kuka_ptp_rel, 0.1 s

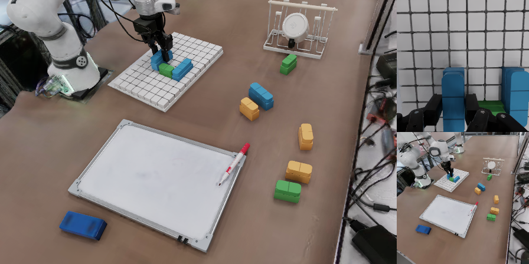R joints 17 -14 15 -168 8 154 -53, 284 167 72, -1 -1 -100, 98 -18 0, 30. Camera 878 -592 740, -35 54 -77, 90 42 -11

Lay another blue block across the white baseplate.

PTP_REL {A1 -0.09, A2 0.22, A3 0.05, A4 0.14, A5 -0.08, A6 0.08, A7 0.05}
GRIP(0.0)
